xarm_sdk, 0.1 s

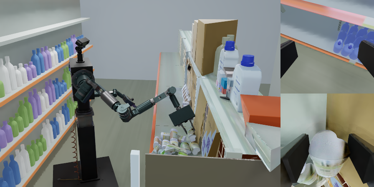R 668 -719 65, 33 -50 -80, 82 -27 51, 47. L 602 422 -209, 75 2 -67, 2 -100 -1, 80. Base. Head -31 36. Camera -76 -2109 885, 26 90 -34, 96 -28 0
right.set_servo_cartesian([668.3, -719.0, 65.4, 147.8, 18.6, 60.6])
right.set_gripper_position(501)
left.set_servo_cartesian([602.2, 421.6, -209.4, -179.1, -48.2, 0.3])
left.set_gripper_position(850)
base.move(0.0, 0.0, 0.0)
head.move(-31.0, 36.0)

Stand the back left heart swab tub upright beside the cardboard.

right.set_servo_cartesian([671.3, -694.5, 83.6, 147.1, 17.2, 58.8])
right.set_gripper_position(22)
left.set_servo_cartesian([602.0, 421.8, -209.4, -179.1, -48.3, 0.3])
